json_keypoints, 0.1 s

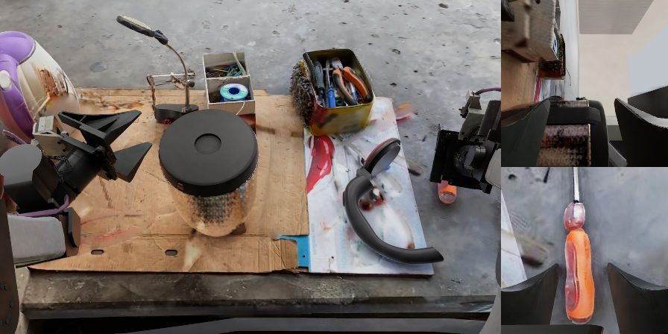R 471 -401 18, 63 -14 -76, -21 -98 1, 58. L 454 202 178, 88 -47 1, 0 2 100, 79. Camera 2 1 705, 58 1 -81, 0 -100 -1
{"right": {"points": [394.9, -383.8, 109.7, 479.0, -362.6, 18.0, 462.3, -439.0, 18.4]}, "left": {"points": [348.5, 258.2, 177.6, 454.5, 202.4, 227.8, 454.1, 200.6, 128.7]}}

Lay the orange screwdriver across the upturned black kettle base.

{"right": {"points": [402.1, -382.7, 106.4, 486.6, -359.5, 15.5, 470.6, -436.3, 14.9]}, "left": {"points": [348.5, 258.1, 177.6, 454.5, 202.4, 227.4, 454.1, 200.7, 129.1]}}
